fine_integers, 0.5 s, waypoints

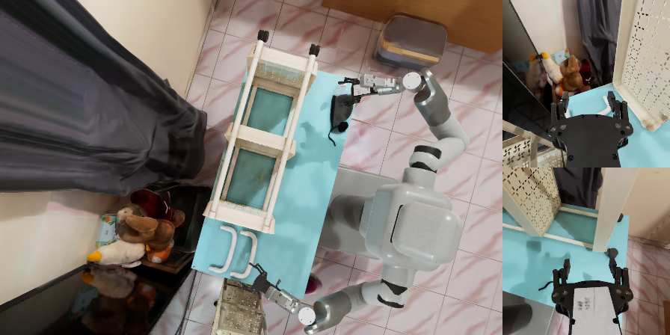R 292 -433 232, 83 23 -52, 28 -96 2, 70. L 467 328 260, 94 -26 -22, -30 -95 -12, 69. Camera 532 -1 1648, 2 -4 -100, -96 -26 -1
29188,-43316,23230,-26080,-3809,-14766,6980,46714,32783,25972,23376,-4730,18978,6860

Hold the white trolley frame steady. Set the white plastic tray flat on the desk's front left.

37801,-44582,18696,-26081,115,-17621,6980,47803,28708,29651,20717,-11246,21805,5848
